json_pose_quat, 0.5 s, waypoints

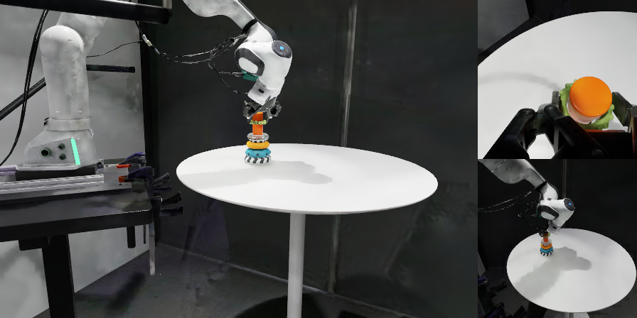R 639 115 164, 5 69 -73, 100 -8 -2, 65. Camera 119 -1203 345, 31 92 -23, 95 -32 0
{"arm": {"position": [0.639, 0.115, 0.164], "rotation": [0.256, -0.686, -0.626, -0.267], "gripper": 0.065}}

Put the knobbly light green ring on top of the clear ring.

{"arm": {"position": [0.642, 0.118, 0.134], "rotation": [0.259, -0.679, -0.625, -0.283], "gripper": 0.025}}
